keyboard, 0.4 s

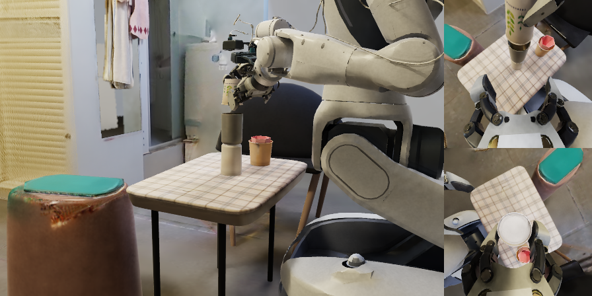R 38 54 1259, -54 75 -37, -57 -2 82, 61. L 75 93 1142, -27 57 78, 92 -7 38, 108. Camera 343, 0 20 98, 100 -1 0

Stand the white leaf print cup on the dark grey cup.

R> f13 s1 x2
